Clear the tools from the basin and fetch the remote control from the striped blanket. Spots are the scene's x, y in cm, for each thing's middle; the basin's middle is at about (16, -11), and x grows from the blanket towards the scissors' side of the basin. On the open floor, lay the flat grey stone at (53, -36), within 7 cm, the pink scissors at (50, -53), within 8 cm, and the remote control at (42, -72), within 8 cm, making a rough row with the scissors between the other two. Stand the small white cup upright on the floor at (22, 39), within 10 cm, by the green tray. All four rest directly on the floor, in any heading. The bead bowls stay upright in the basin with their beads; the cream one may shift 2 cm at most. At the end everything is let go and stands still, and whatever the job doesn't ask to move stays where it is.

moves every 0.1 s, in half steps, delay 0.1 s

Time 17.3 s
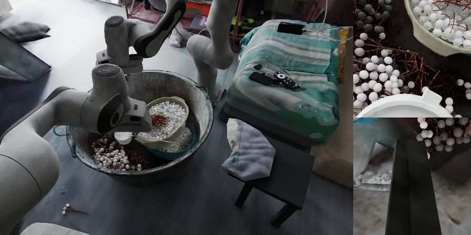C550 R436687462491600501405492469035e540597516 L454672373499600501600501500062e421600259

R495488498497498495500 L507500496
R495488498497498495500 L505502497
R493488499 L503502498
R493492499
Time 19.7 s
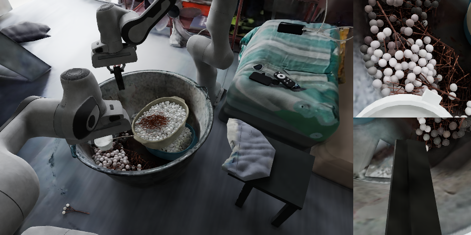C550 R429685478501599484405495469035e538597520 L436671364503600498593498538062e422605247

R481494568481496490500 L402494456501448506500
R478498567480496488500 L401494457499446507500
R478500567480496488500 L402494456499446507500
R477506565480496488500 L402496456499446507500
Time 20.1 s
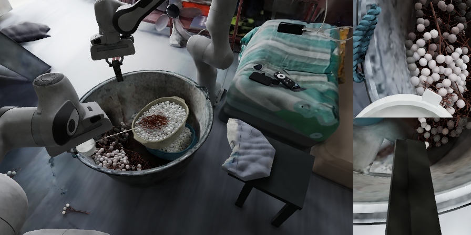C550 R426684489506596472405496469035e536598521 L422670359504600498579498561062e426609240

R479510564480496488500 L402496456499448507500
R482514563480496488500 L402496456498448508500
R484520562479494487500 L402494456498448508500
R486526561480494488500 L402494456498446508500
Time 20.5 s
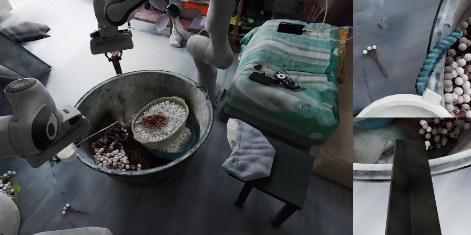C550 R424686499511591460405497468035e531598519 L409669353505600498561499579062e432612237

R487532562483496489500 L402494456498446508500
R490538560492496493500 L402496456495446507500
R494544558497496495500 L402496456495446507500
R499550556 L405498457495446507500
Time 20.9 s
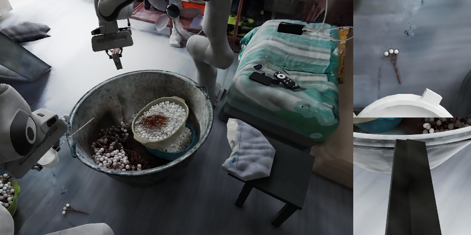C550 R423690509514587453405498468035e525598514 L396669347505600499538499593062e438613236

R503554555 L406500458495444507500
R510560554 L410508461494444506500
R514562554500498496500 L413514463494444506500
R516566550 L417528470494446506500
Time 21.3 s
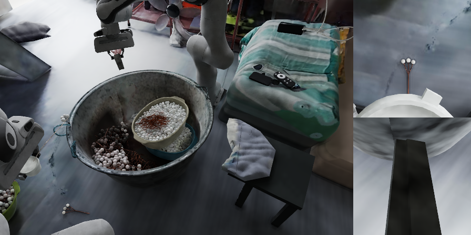C550 R423697516514587453406498467035e518599508 L384670340506600499511500599062e442612238

R520570548 L419538474493448508500
R523572546 L426558477493456508500
R527576544499500494500 L433574478495464507500
R528576542497500495500 L437582478495472507500
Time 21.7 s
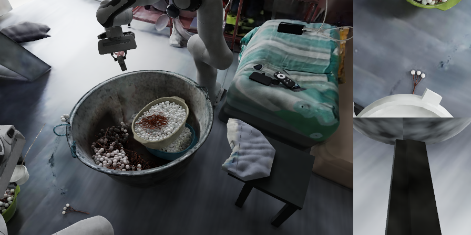C550 R425706524515587453406498467035e511602502 L375677336507600498488502599062e445610242

R530576541497500495500 L450592480495476507500
R530578541497498495500 L458596482495478507500
R529576539 L466598484498480508500
R529576539 L472598486498480508500
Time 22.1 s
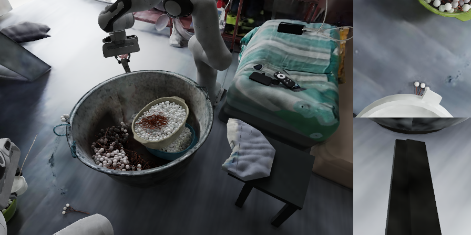C550 R427715530516586452406498466035e504605499 L371690333507600498477503597062e444607247

R530576541 L473600485498480508500
R529576539 L473598485495482507500
R528576542498500497500 L473600485495482507500
R528576542 L473602485495482507500
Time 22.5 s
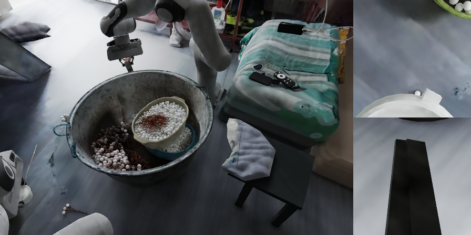C550 R431724536517586451406499466035e496609498 L370704331507600499468503595062e441604253

R526576543498500497500 L473602485495482507500
R522576543 L475604484495482507500
R520578544 L475604484494482506500
R517578543 L475602484494484506500
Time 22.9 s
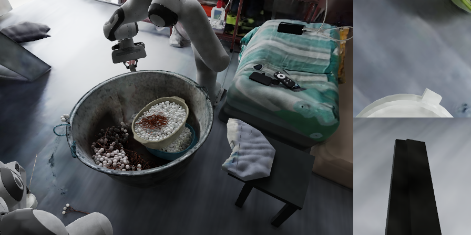C550 R434734542518585450406499466035e489614499 L369718330507600499460503591062e435600262

R517580539499500498500 L477604483494484506500
R517582534 L479606482494486506500
R516582532 L482606480496486505500
R515584526 L489608481495490503500
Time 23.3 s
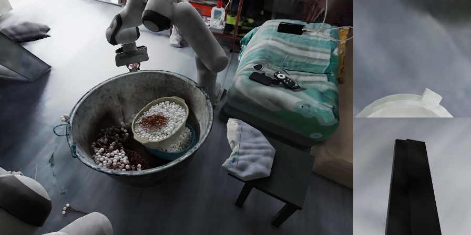C550 R436742546518584449406499466035e483620501 L368730328506600499453503588062e426597273

R513582520 L497608481495494503500
R510576515 L502602483
R509558511 L500580488
R507546508 L498570488496506505500
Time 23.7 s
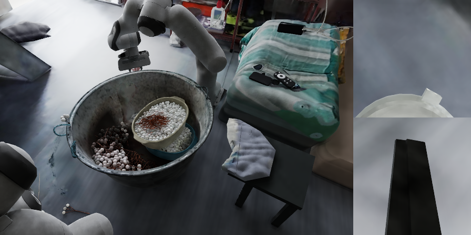C550 R438754548518584449406500466035e477626503 L369745325507600499448504585062e414597290

R504536507 L495560491497506504500
R503530505 L494552494498506505500
R505530504 L491546496496508505500
R506530506 L486542496496508505500
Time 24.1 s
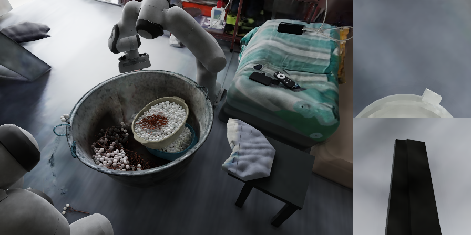C550 R438757549519584449406500465035e475629503 L371752323506600499448504585062e408600302

R507528505 L483534498497506504500
R507528505 L482532501497504504500
R506526503 L483530503e460526543
R506528503 L484530504
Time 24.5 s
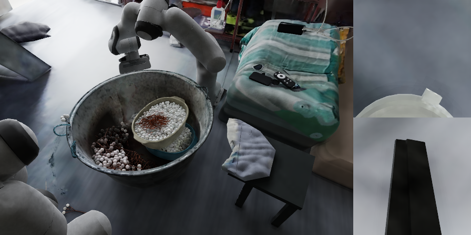C550 R438760549519584449406500465035e473631504 L371755322506600498448505585062e404602307

R506524503 L487528505499506503500
R506522503 L487526505499506503500
R506520503 L486524503499506503500
R506518503 L486520503
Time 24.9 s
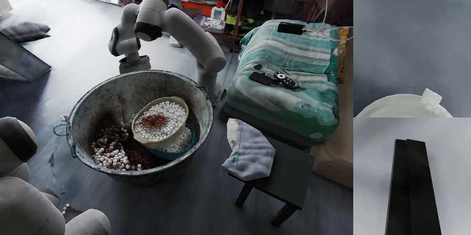C550 R438761549519584449406500465035e473632504 L371757322506600498449505586062e402604310

R506514503 L487516505
R506514503 L489512504
R506512503 L490510506
R506510503500502500540 L489510504499504503516
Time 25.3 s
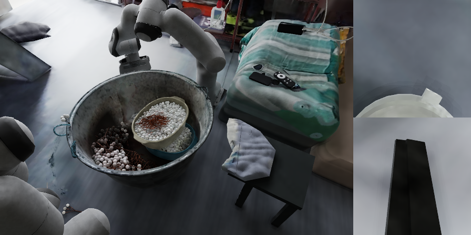C550 R438762549519584450406500466035e472632505 L371758322506600498449505586062e400605310

R505506502500500500540 L489510504499504503516
R504502500500500500533 L490508503499502503512
R502502499500500500511 L495508503
L497506502
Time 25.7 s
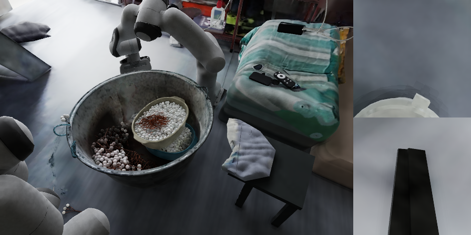C550 R438763550518584449406500466077e472633505 L369759323505600497450505586077e399606311

hold
hold
hold
hold
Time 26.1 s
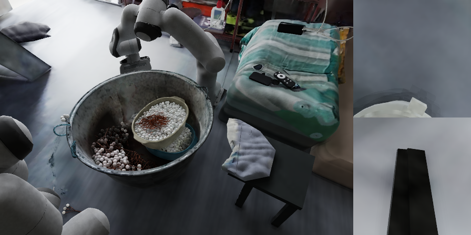C550 R438763549518584449406500466077e472633505 L369760323505600497450505587077e398606312

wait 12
R497462504 L502462499
R495424507 L501426502
R494384490504502500500 L504386516e609430321
R493350467507504501500 L514352533e627432258
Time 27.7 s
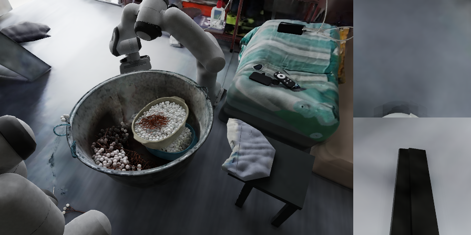C550 R438759552518585451406500466077e475629505 L365756322502600496451504587077e403603307

R496336431507508501500 L522324543503498494500e643444217
R505374431504506500500 L525346529502496495500e621460245
R511380421505508502500 L520330528e631482242
R517382420510508501500 L515332524e624504271
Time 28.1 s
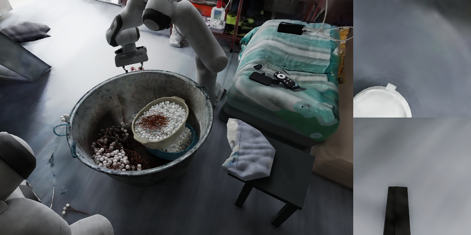C550 R434740545515588454405500468077e488615501 L365739328505600496452506587077e415598286

R516368413513510499500 L511342528
R513370413511510503500 L510382522
R511380416507510505500 L509418516
R516392425506510506500 L508446510
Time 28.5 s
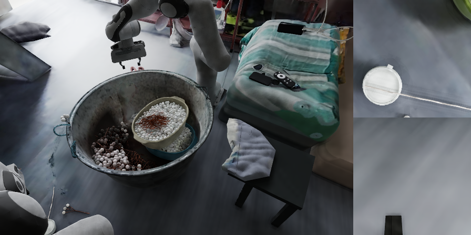C550 R434725536515591461405503470077e504605502 L365720332505600500450502587077e428599264

R517420445502510503500 L506470503491500500500
R517424447500510504500 L505484502491500500500
R513422449503508505500 L503492498491498500500
R511416446506508503500 L503496498491498500500
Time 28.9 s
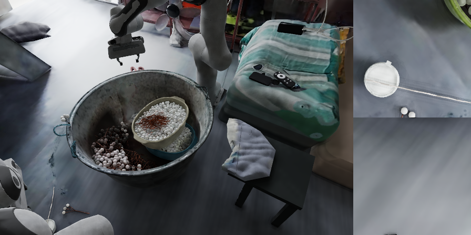C550 R434712527513593464404503474077e523599512 L366714334504600501451501587077e431600259

R508432457505506504500 L503498496491498500500
R509430454505508504500 L503498496493498499500
R511430453506508503500 L501498497494500501500
R513444465505506502500
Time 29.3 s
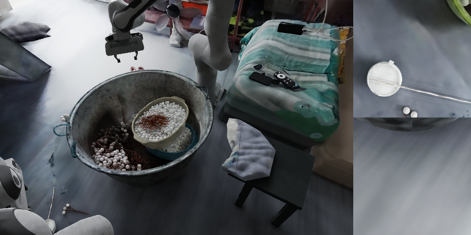C550 R433702519510594467403502476077e533598519 L366714333505600499450504587077e431600259

R517442456507506501500
R520442450509508500500
R524438441511508499500
R527442430509508500500
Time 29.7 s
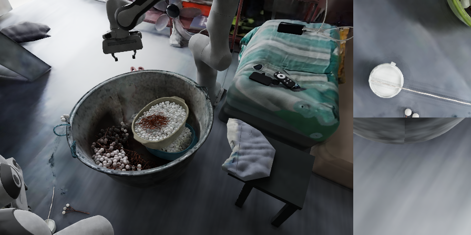C550 R433695512507595470402501478077e539598522 L366714333504600497450504587077e431600259

R532450425506506499500
R534458426505506497500
R536470425505504497500
R537480422505504497500 Le492502490
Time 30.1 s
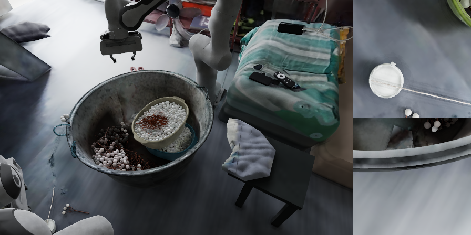C550 R435689499506596471402500480077e544598523 L366714333504600497450504587077e431600259

R538486420505504497500 Le492502490
R536492416506504499500
R534494413506506499500
R530496415505506502500
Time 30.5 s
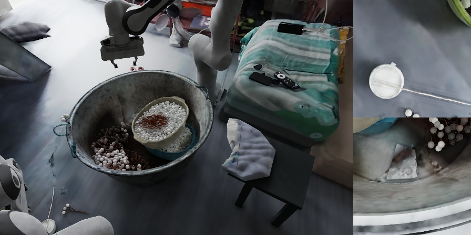C550 R439687484507596474402502480077e546598523 L366714333504600497451504587077e430600258

R529506413505506502500
R530512415503506501500
R529518416503506501500
R527536425500506500500
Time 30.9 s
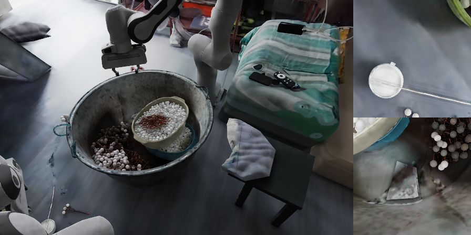C550 R443688472506597476402502481077e546598522 L366714333504600498451504587077e430601258

R524552432502506499500
R522566440502506499500
R518580454502506499500
R515588462
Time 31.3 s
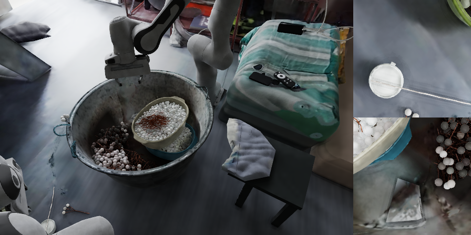C550 R446695462506597476402501481077e543597519 L366714333504600498451504587077e430601257

R514592472
R511594475
R510596476
R507596480
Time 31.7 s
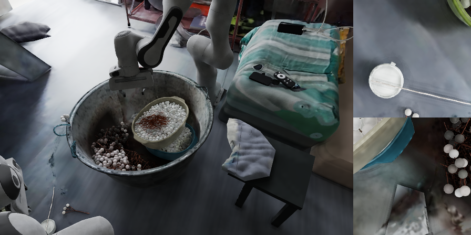C550 R449708457505597476401501484077e537597514 L366714333504600498451504587077e430601257

R504594482 Le492502493
R499588487 Le491502491
R498576488
R495564491
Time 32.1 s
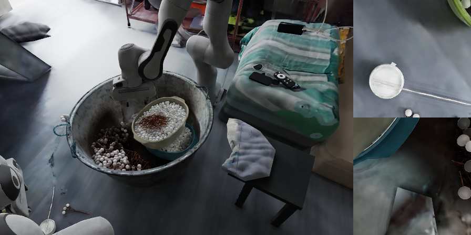C550 R451723454506597475401502484077e529597504 L366714333504600497451504587077e429601257

R493552492
R492534493
R492526493
R489520492
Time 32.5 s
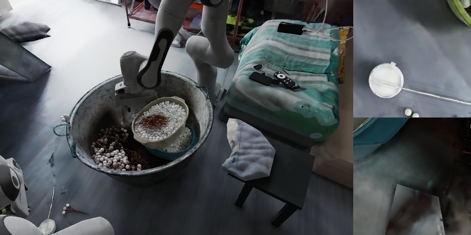C550 R452729454506597476401502484077e524598498 L366714333504600498451504587077e429601256

R490520490
R490520490
R489522488
R489522488
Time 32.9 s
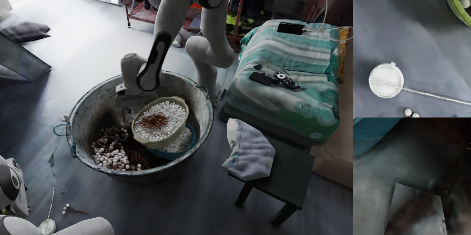C550 R452732453506597476401502485077e522599495 L366714333504600498451504587077e429601256

R489518488
R489512488
R491506489
R491504489
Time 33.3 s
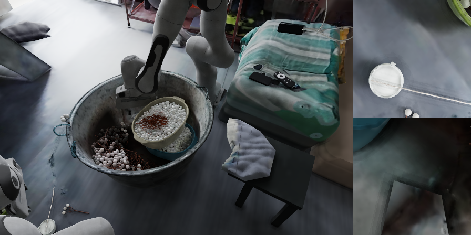C550 R452734453506597476401502485077e521599492 L366714333504600498451504587077e429601256

R491502489
R492502490
R494502494
R498502497
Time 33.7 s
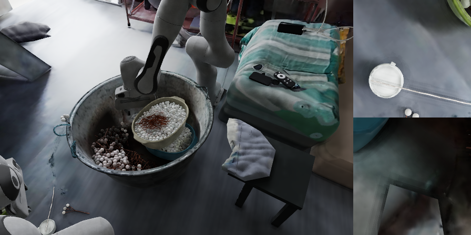C550 R451734452505597476401501484077e521599491 L366714333504600498451504587077e429601256

hold
hold
hold
hold
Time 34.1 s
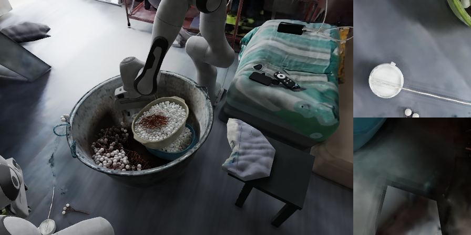C550 R451734452505597477401501484077e520600490 L366714333504600498451504587077e429601256

R502512499
R502524495
R502538492
R500546488
R500536491
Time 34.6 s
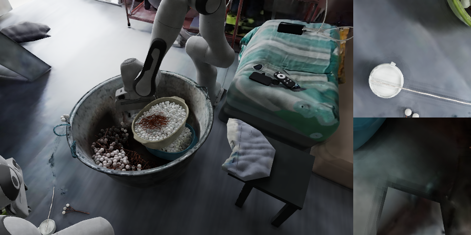C550 R452738451506597475401501484077e519601487 L366714333504600498451504587077e429601256

R498532492
R495528491
R497526490
R497524490
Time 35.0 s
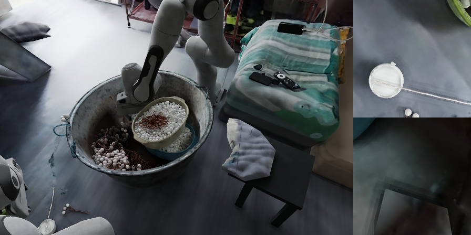C550 R452742450506597476401502484077e516603483 L366714333504600498451504587077e429601256

R496520493
R495518496
R495518496
R495516496
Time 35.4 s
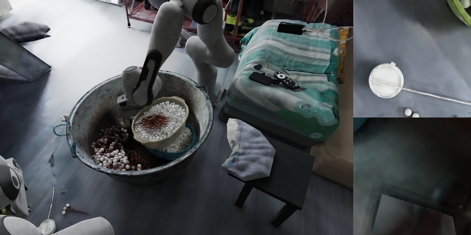C550 R452745448506597476401502484077e514604479 L366714333504600498451504587077e429601256

R495514496
R495512498
R495508498
R494506501
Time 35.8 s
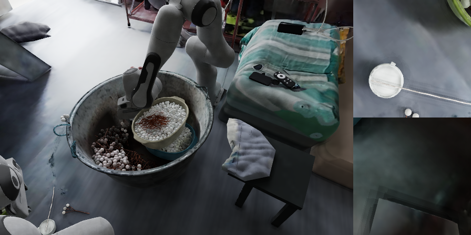C550 R452747448506597477401502483077e513605477 L366714333504600498451504587077e429601256

R494502501
R494500501
R496500500500500500494
R497500502500500500494
